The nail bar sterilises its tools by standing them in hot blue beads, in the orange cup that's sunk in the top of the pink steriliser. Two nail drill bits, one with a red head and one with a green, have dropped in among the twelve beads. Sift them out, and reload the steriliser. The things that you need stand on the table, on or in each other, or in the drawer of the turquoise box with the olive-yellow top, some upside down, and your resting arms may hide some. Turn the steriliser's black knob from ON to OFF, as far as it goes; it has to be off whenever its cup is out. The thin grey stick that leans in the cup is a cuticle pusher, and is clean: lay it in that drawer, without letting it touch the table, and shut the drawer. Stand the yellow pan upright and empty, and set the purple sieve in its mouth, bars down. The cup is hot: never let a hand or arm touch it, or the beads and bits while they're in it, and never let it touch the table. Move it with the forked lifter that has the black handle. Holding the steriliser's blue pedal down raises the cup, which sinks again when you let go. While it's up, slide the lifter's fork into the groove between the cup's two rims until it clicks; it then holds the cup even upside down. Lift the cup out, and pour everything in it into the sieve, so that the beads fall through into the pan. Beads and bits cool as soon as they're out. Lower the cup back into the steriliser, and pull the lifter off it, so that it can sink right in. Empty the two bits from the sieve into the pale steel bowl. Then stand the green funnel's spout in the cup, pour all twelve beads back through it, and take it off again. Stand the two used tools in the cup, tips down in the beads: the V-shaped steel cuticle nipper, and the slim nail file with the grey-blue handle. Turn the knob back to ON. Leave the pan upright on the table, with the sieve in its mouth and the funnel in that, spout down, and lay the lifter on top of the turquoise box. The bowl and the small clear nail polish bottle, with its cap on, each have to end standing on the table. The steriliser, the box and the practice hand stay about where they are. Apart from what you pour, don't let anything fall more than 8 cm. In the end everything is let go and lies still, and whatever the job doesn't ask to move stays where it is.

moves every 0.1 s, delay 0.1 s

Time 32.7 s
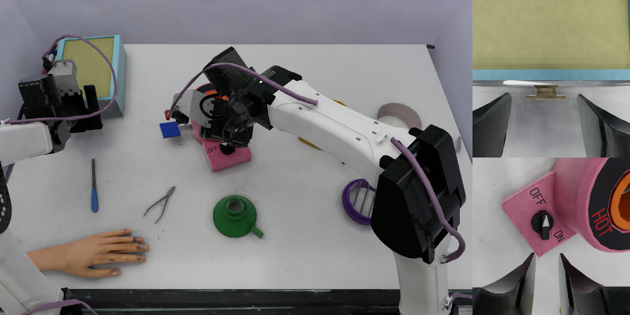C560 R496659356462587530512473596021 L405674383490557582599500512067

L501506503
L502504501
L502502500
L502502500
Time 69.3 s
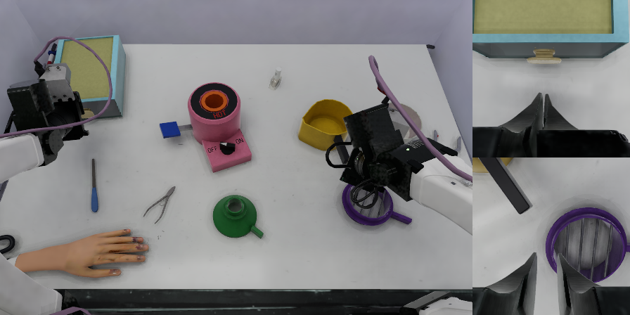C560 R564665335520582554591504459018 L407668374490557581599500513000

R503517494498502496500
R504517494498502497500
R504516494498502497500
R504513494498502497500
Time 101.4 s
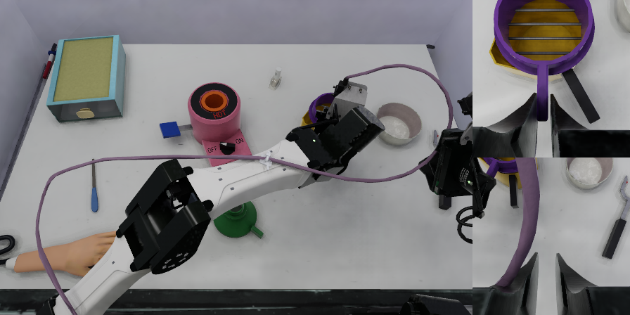C560 R582630325492557582600500509015 L551661359526553580595501469010

L501505502
L501504501
L500504501
L501503501
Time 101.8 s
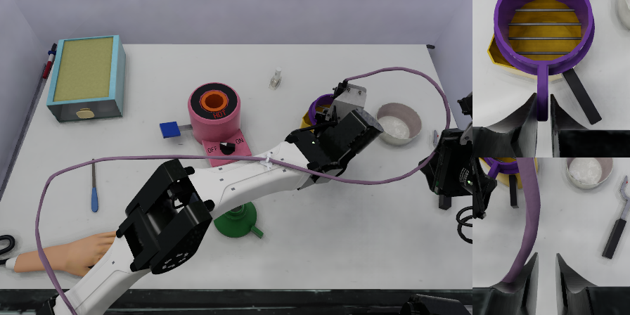C560 R582630325492557582600500509015 L551662359526553581595501468010

L501502501
hold
hold
hold
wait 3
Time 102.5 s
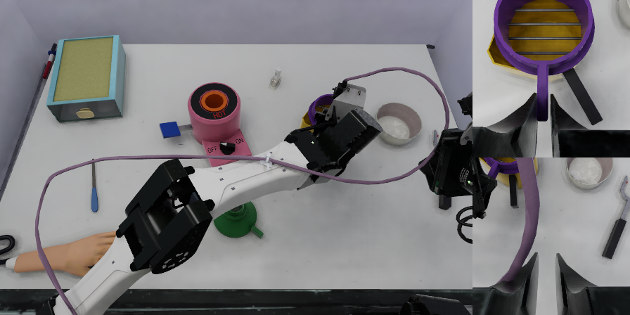C560 R582630325492557582600500509015 L551662359526553580595501468010

hold
hold
hold
R506505502501502500500 L500500500499500500518
R512510504502504500500 L500500500499500500518
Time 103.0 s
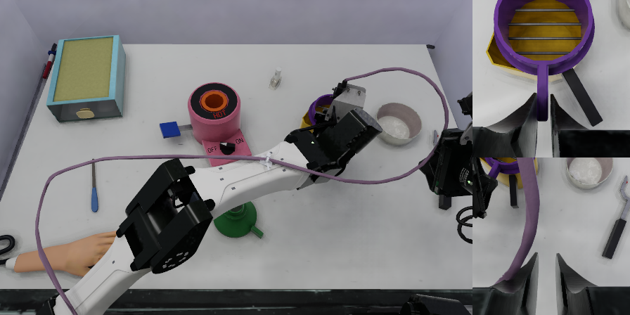C560 R582630325492557582600500509015 L551663359527553580595501468010

R522520508504508500507 L500500500499500500516
R531529512506511500507
R534531514508512500506
R535527518510511500508
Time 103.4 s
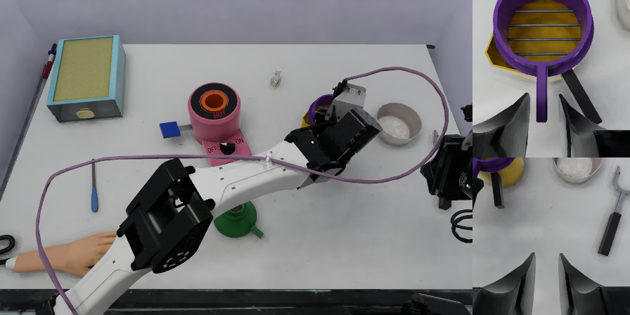C560 R588638326499558582600500501021 L552663359527553580595500468027

R534523520512510499507 L499501498
R534522522513509499505 L498502499
R526517519511506499500 L498502499
R527516518512506498507 L499495499
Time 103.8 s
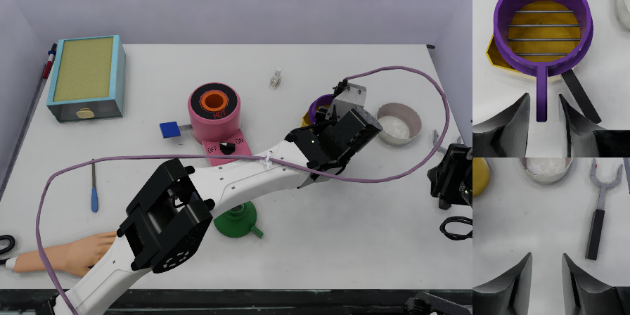C560 R598647329509554584599500489028 L552662359527553580595500468027

R529515519513506497507 L499488499
R533521518513507497505 L500482499
R528515516511506498500 L500484500
R528513517512505497506 L499483499
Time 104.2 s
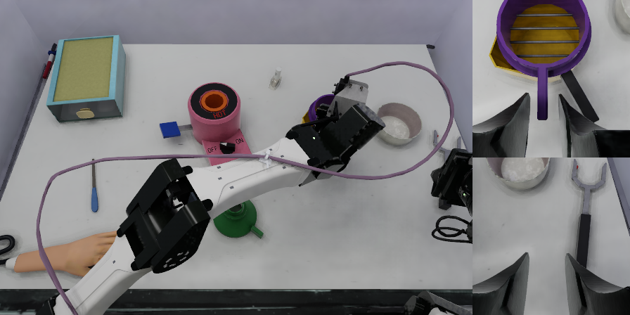C560 R607657333517549585598500480034 L552659359527554580595501468027

R527510516512504496506 L498483499
R527510515513504496505 L498483498
R524509513511504496500 L498484498
R520504511511503496500 L498488498
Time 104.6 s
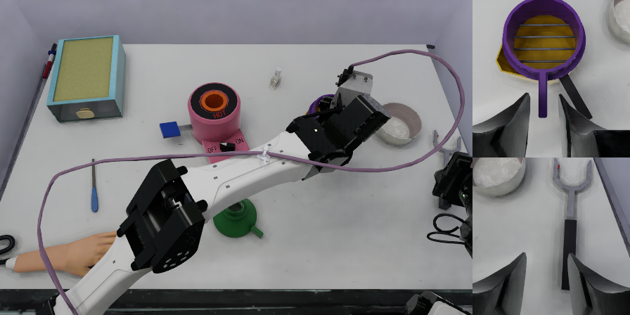C560 R615665337522546586597501474040 L552654359527553580595500468027

R517499510511502496500 L497495498
R515498507510502496500 L498498499
R511499505508501497500 L498501499
R509500503506501498500
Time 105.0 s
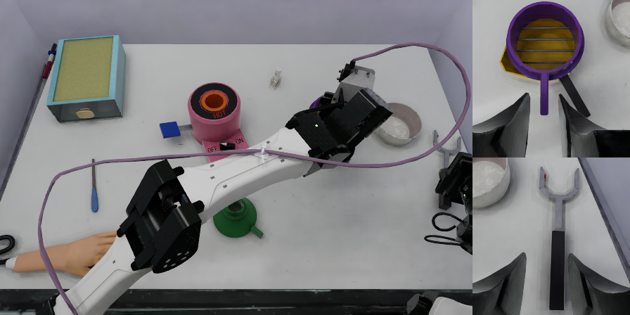C560 R620667340526540588596500471040 L551651359527554580595501468027

R508501502505501498500
R508503500505501499500
R507504500505501499500
R506502498504501499500
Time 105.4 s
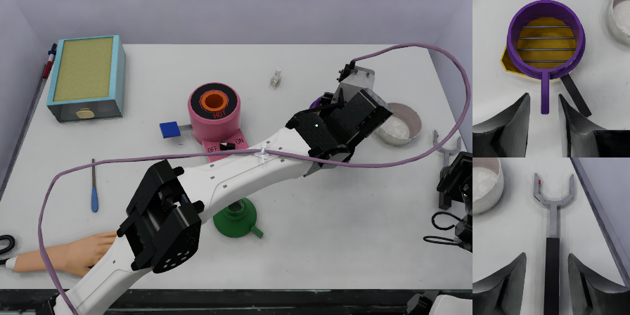C560 R622669341528538588595499470040 L551652359527554580595501468027

R503500498503500499500
R501498497503500499500
R501499497
R500500496
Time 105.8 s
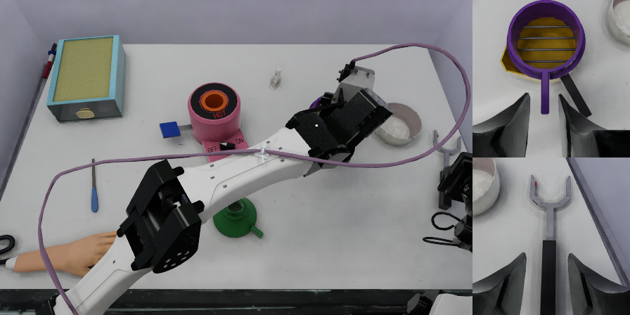C560 R623669342529536589595499470040 L551652359527554580595501468027

R500501496
R500501496
R500500498
hold
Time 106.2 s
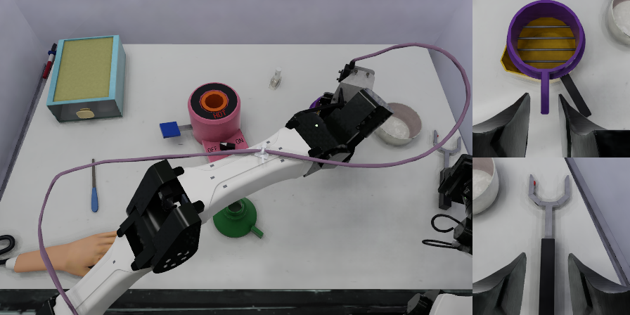C560 R623669341529535589595499469040 L551652359527554580595501468027

hold
hold
hold
hold
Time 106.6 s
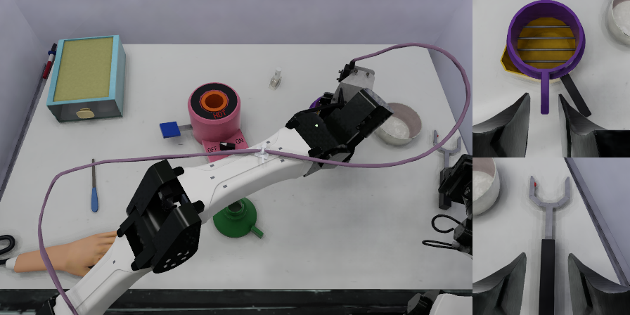C560 R623669341529534589595499470040 L551652359527554580595501468027

R499510497
R498518495500501501500
R497521494
R499518497
R503508502503501498500
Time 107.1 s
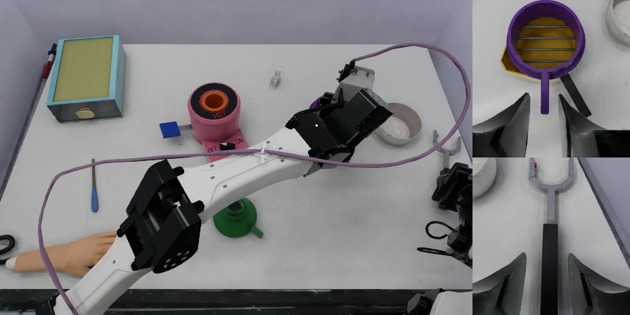C560 R622676338528538588595501469040 L551652359527554580595501468027

R504504504504501497500
R504504504503501497500
R503502503503501497500
R504501503503501498500
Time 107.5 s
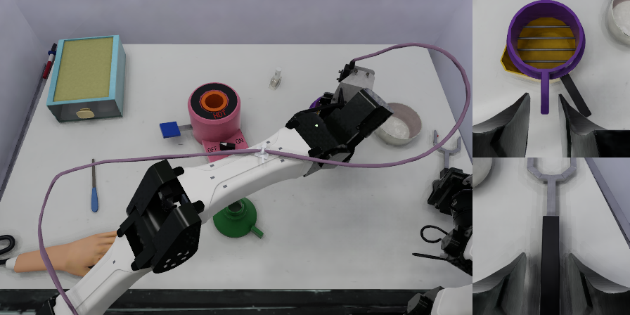C560 R622679338528537588595501469040 L551652359527554580595501468027

R503503502502501498500
R503504502
R503503502
R502501502
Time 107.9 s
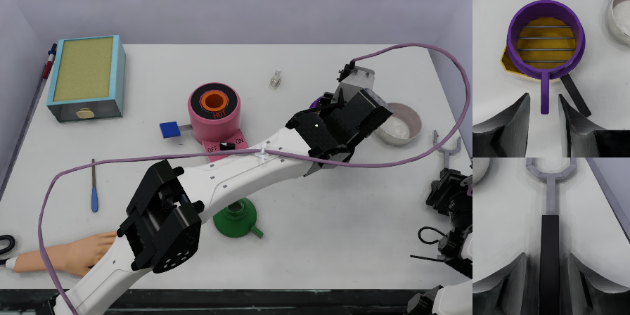C560 R622681339529535589595501469040 L551652359527554580595501468027

R502501501
hold
hold
hold
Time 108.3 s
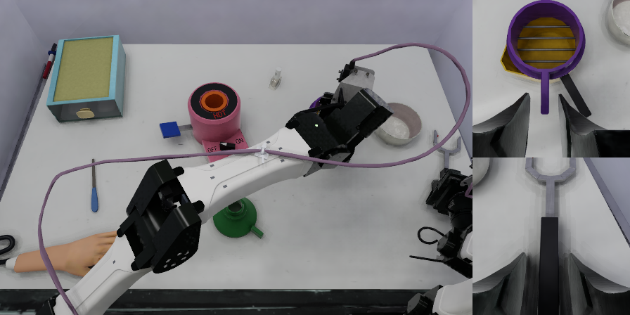C560 R622681339529534589595500469040 L551652359527554580595501468027

R501501500500501500460
R501501500500501500460
R501501499499501500474
R501501499499501500482
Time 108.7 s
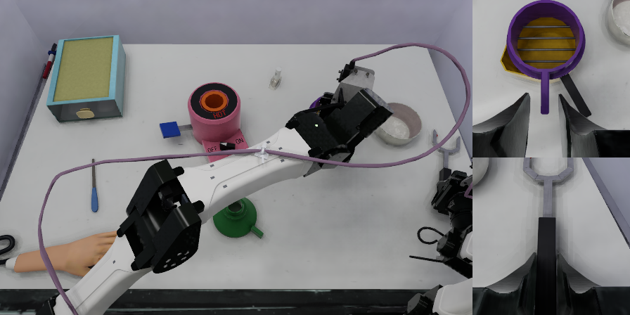C560 R622681339529534589595500469018 L551652359527554580595501468027

R500501499499500500482
R501501499499500500482
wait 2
R500496500
R500492500
R500484500
R501477501
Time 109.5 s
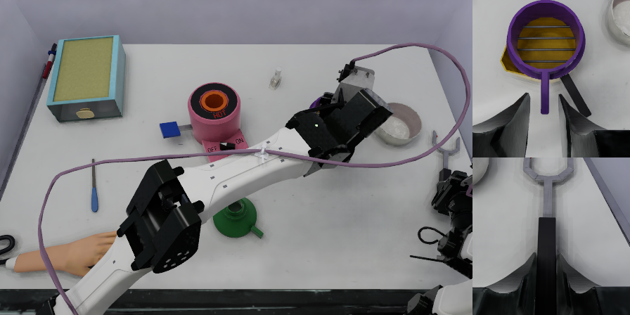C560 R622681339529536589595501469018 L551652359527554580595501468027

R502479503
R503485504
R503494504
R503495504
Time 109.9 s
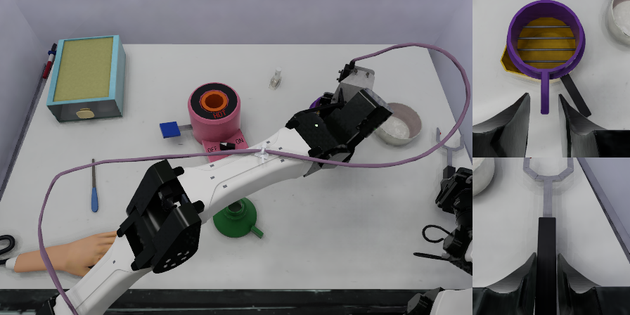C560 R622677338529536589595501469018 L551652359527554580595501468027

R504491506502500498490
R504490507503500497490
R505489507504500497490
R504490506503500497490
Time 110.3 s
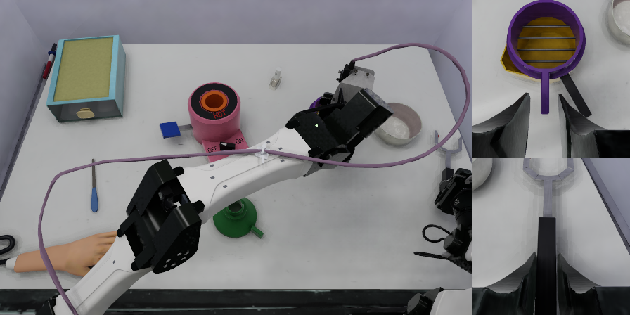C560 R622677338529538588595501468018 L551652359527554580595501468027

R503492504503500497490
R502493504503500498490
R501494502
R501495502
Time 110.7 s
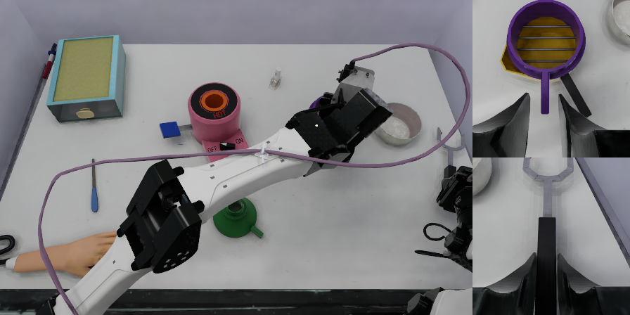C560 R623676339530536588595501468018 L551652359527554580595501468027

R500497501
hold
hold
hold
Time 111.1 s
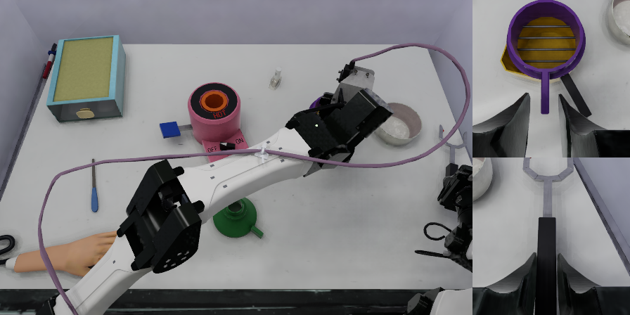C560 R623675339530534589595500468018 L551652359527554580595501468027

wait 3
R499502499
R499502499 L497490500496497498491
R499502499 L494481499492495495491
L482482501488491494493
L469495502486489495500
